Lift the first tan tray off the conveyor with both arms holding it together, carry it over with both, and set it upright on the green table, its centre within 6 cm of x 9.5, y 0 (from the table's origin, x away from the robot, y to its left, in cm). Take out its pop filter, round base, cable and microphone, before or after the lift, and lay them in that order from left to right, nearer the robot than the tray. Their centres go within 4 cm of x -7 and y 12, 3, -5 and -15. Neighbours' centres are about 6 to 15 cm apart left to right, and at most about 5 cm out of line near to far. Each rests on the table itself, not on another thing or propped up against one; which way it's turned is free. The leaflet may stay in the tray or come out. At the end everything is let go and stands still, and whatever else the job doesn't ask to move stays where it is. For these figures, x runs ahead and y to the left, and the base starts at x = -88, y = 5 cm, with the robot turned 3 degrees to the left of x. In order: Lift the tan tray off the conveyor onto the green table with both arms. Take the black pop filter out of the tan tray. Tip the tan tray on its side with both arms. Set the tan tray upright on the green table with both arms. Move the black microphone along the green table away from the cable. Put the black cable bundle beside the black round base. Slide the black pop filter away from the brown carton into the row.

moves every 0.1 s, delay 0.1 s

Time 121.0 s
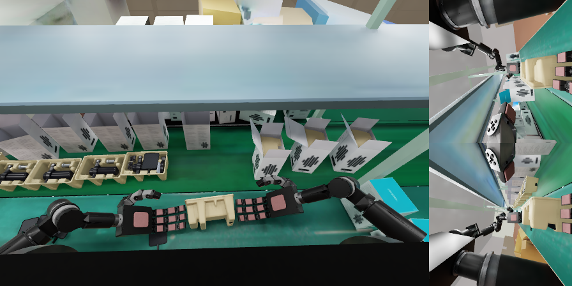C553 R547685324433513573438543435117e661640258 L455686311544508589422453542118e344641232 E500552

R499500499 L501500499
R498501499 L503500500
R497500499 L503500500
R498500500 L502500500
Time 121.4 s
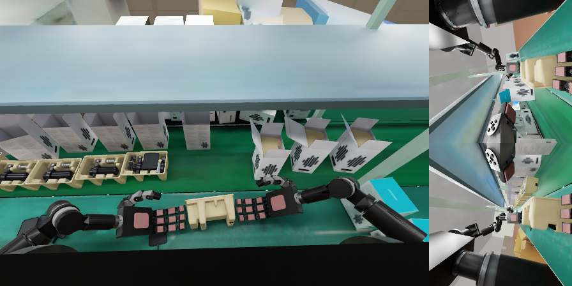C553 R547685324433512573438544435117e661640258 L455686311543507590422453541117e344641231 E500552

R498500500 L502500500
R498501500 L503500500
R498501500 L503500501
R497500499 L503500501
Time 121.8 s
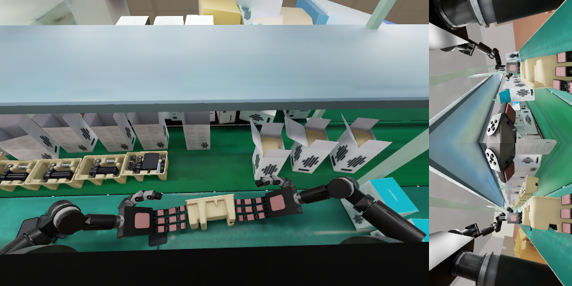C553 R546685324433513573438544435117e660641258 L456687311543507590422453541117e344642231 E500552

R498500499
R498500500 L502500500
R498500500 L502500500
R498500499 L503500500
